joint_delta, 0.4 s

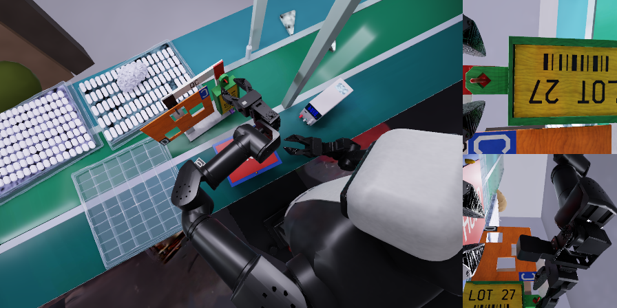R joints 6 -42 57 -69 -34 -77 20, 265 -111 159, 57 78 26, 80 -59 1, 30. L joints -62 22 -87 -101 -103 3 -84, 577 -17 271, 94 7 -33, -8 100 -1, 53. Camera 227 192 927, 16 -10 -98, -53 -85 0

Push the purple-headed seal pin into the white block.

R500500500500500500500501 L503505496484499498486501
